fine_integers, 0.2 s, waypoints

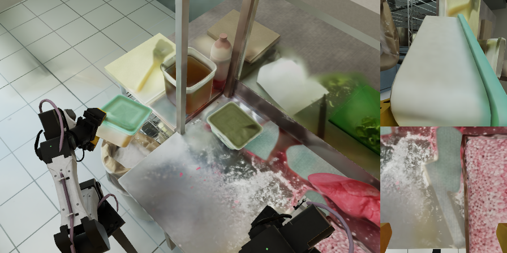R 277 -274 317, 51 0 -86, 0 -100 0, 94. L 162 359 215, 78 27 -57, 58 5 81, 75. Camera -11 -244 1056, 38 39 -84, 72 -70 0
27664,-27420,31652,30292,13,8213,9394,16221,35946,21515,15438,18645,10817,7526

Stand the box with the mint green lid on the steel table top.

27654,-27421,31678,30286,14,8223,9400,16844,30250,21254,16203,16934,8617,3468
